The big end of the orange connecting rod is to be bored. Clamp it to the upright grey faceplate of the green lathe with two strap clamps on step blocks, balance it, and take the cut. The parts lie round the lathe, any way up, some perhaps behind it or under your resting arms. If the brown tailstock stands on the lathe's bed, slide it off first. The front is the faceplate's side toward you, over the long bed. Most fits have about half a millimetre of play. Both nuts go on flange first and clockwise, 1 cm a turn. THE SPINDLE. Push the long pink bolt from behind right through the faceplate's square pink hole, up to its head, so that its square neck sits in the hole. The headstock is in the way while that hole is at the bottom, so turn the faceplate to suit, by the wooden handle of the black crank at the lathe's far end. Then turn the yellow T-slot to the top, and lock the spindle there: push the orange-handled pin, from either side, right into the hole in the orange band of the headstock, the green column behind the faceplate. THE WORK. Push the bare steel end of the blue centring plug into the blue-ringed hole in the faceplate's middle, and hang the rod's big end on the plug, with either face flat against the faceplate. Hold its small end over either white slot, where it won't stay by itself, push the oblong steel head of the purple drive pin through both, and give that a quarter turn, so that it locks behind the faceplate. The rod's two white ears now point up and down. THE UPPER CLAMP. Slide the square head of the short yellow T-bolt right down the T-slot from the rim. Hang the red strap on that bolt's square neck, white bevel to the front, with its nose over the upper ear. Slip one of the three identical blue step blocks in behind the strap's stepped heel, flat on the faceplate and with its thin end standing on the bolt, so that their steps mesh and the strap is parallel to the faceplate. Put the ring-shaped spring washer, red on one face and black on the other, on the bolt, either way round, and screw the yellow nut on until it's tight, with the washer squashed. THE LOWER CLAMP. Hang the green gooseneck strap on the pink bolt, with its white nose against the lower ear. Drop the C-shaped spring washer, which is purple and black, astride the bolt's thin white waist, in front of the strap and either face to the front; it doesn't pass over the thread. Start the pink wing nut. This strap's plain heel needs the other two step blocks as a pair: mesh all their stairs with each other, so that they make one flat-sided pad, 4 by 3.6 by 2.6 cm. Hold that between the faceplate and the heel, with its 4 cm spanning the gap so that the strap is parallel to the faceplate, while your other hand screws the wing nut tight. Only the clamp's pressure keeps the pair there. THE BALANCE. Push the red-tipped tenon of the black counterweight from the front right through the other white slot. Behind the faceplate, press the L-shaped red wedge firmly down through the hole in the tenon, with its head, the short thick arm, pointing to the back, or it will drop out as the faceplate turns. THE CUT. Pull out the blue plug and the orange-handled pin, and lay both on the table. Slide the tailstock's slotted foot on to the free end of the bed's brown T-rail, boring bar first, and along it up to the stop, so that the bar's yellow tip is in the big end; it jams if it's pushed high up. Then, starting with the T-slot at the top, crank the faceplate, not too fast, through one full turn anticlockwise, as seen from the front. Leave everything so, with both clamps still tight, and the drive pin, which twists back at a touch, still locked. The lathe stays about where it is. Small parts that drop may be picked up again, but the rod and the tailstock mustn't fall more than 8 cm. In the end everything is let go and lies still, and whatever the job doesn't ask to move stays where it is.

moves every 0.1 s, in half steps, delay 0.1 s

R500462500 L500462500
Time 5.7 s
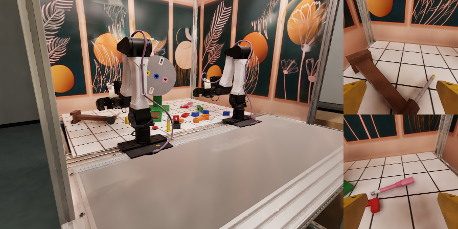C515 R549554597449522583586510550093 L411553505436520574575496566093

R501424498 L501424498
R498382499500498500500 L503380503500502500500
R491360504500498500500 L501358512500504500500
R487396491483494490500 L515396509483506490500
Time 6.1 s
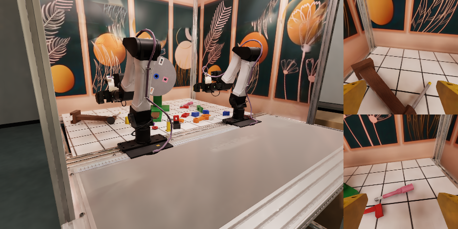C515 R549541597449518584586510550093 L411539505436516575575495566093

R487442474468490481500 L527442501468508479500
R486486452456486472500 L544484493455512470500
R482504437451482469500 L558502491448516468500
R483516424450480465500 L566512485446518468500
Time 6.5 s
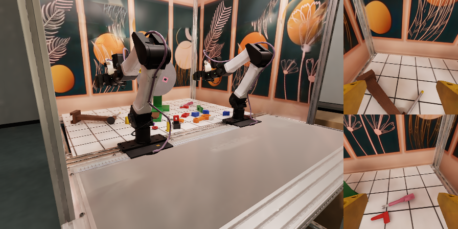C515 R548526596448527581585510551093 L413524506439526575577497564093

R488516421452480465500 L572516482447520470500
R494508413456480464500 L574506473449520472500
R499496409458480463500 L575494469451520471500
R506476403461480462500 L577474462451520471500
